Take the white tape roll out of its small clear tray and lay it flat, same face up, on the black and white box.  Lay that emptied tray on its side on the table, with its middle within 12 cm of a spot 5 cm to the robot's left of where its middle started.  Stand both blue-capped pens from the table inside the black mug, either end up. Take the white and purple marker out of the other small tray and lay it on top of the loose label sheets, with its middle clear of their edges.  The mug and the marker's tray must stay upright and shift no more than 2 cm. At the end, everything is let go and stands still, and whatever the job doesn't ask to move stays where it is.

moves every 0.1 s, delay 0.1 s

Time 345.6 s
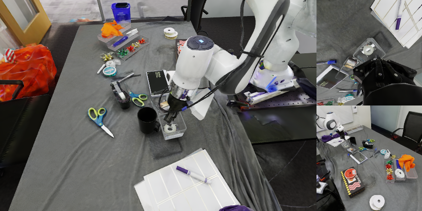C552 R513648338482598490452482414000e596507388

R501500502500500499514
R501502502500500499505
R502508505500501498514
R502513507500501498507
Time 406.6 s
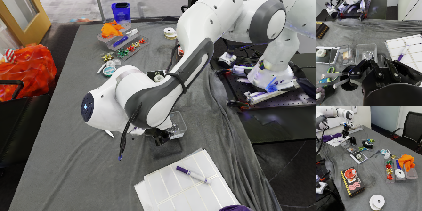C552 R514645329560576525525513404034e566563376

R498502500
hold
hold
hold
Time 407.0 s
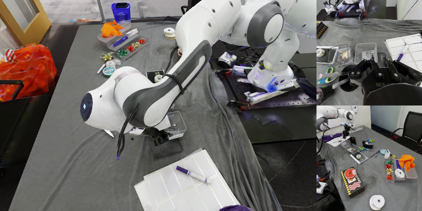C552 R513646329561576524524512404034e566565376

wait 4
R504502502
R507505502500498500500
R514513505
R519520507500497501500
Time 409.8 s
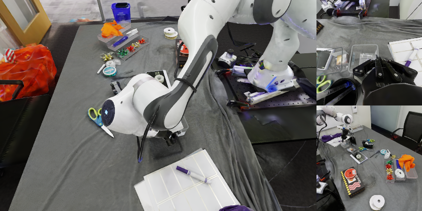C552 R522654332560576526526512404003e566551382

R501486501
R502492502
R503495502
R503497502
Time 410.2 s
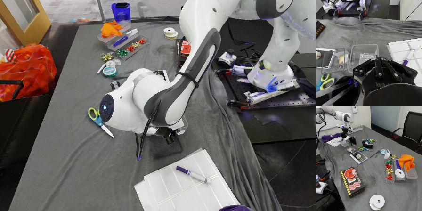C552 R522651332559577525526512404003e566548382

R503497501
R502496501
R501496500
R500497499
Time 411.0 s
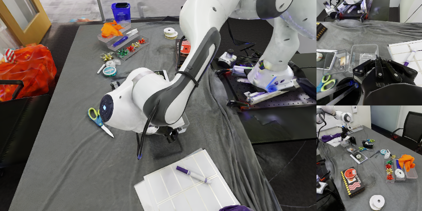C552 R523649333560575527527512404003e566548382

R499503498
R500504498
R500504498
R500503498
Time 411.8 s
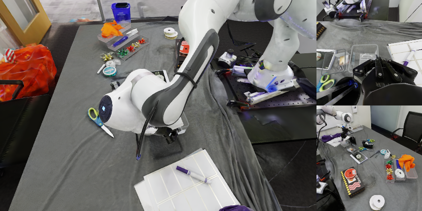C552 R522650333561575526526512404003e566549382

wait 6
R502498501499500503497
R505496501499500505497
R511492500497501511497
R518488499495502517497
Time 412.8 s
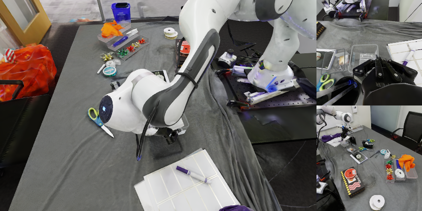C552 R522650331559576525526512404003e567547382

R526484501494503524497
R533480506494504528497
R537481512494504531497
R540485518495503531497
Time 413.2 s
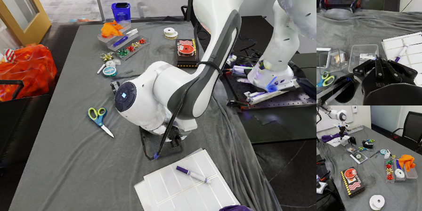C552 R523649326545587518521510403003e571534386

R541493523497503532497
R536498523497503533497
R530500520496503534497
R525499516496502534497
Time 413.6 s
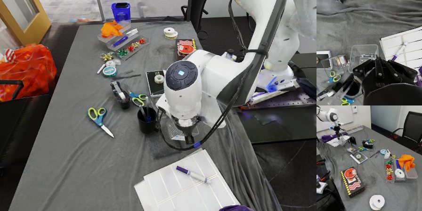C552 R530646325519598511512509401003e585514390

R520500513496502534497
R518501510495502533497
R515503506495502532497
R514504504495502528497
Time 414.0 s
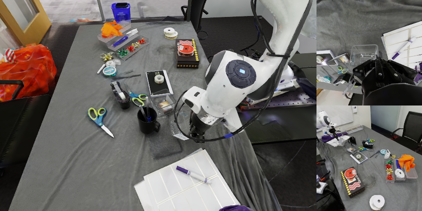C552 R533649326481598509504510401003e597506389

R514503502495501521497
R511506499494501521497
R508509499495500521497
R508510499495499517497
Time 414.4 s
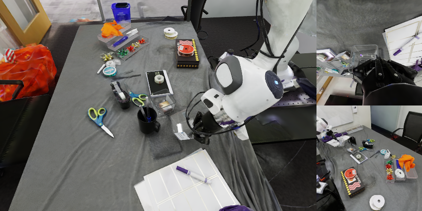C552 R533650326456589508497507400003e601506383

R507518500497500517497
R505523500498500517497
R504526499499500515497
R504528498499499511497
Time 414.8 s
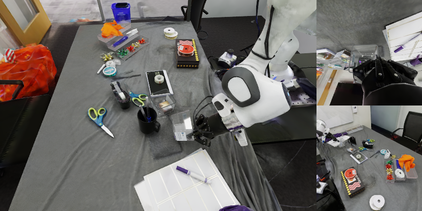C552 R532653326438579506494503400003e602508378

R505526498499498505497
R506522500500497501497
R506517502500497499497
R507512503501496499497
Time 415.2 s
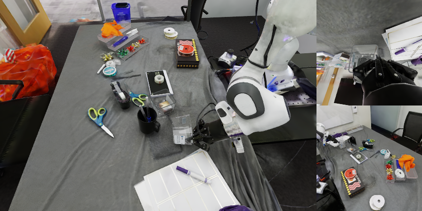C552 R531659325432573507492501400003e600512373

R509509503501496498497
R511508503501496498497
R511507503501496498497
R511507503501496498497
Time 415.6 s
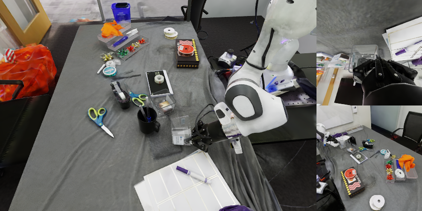C552 R530660325432573506491501400003e600513372

R512507503501496498533
R511506504501497498533
R511505504501498497530
R509504504500499497520
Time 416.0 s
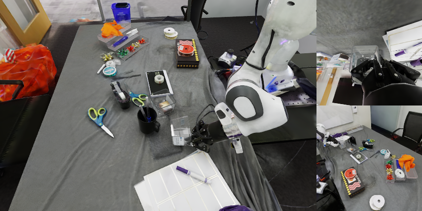C552 R531661325432573505494502400020e600513372

R505502502500499498511
R502500501
hold
R500498500
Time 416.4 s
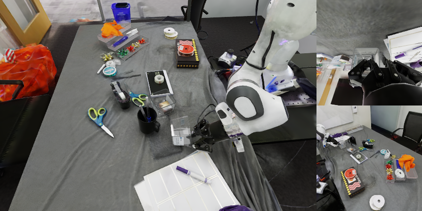C552 R533662326433574505495502400036e600513371

R500498500
R500497500
R500497500
R500497500
R500497500
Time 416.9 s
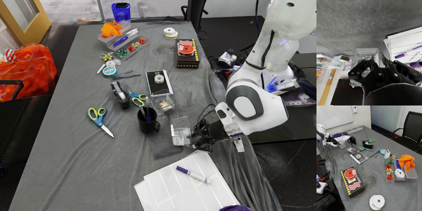C552 R533662326433574505495502400036e600513372

hold
hold
hold
hold
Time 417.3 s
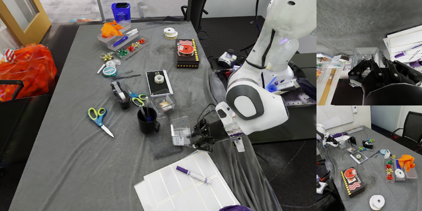C552 R533662326433574505495502400036e600513372

R501499500
R502498500
R508491499
R514485499
R522475498
R528466498
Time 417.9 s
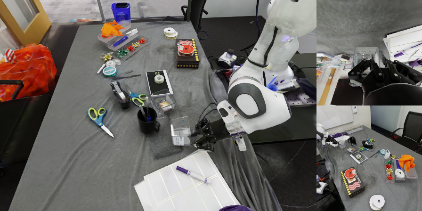C552 R535660326433574504496501400036e602511373

R531454499
R530443500
R526435502502501500532
R523431505502501501532
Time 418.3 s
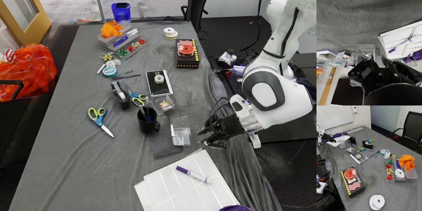C552 R541651324433575503496500400036e608505378

R518443507502501501540
R514456508502501501535
R509474509503502501526
R506488508504502500516
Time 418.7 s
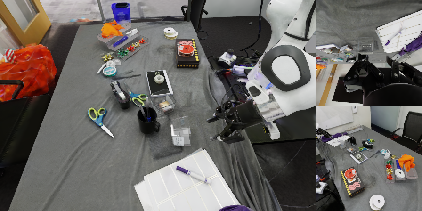C552 R547632323433574501497499400073e620496390

R503497506504502500506
R501500504504502500500
R500500503503502500500
R500500502503502500500
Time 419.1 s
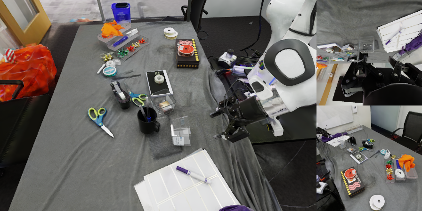C552 R548630324433574502496499400084e622495393

R500500501503501501500
hold
hold
hold
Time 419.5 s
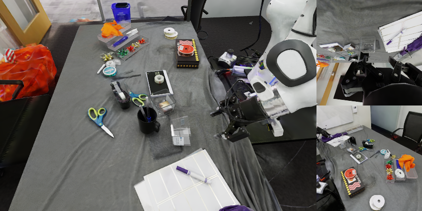C552 R548630325433574505495502400084e622495392

R498500498
R498500498
R498500498
R499501498
R499501499
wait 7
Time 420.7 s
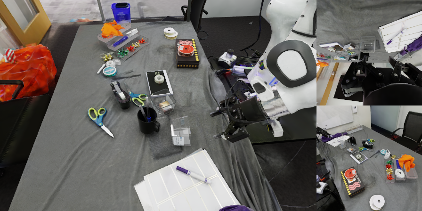C552 R548630325433574505495502400084e622495392

hold
hold
hold
hold
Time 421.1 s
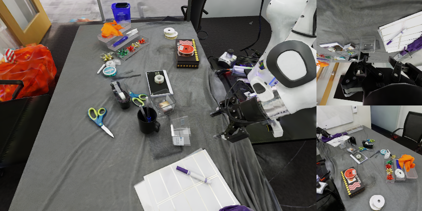C552 R548630325433574505495502400084e622495392

hold
hold
hold
hold
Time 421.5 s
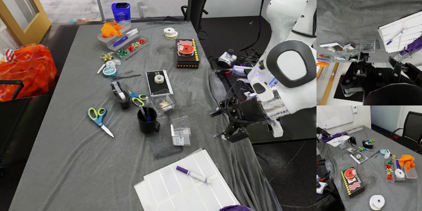C552 R548630325433574505495502400084e622495392

done
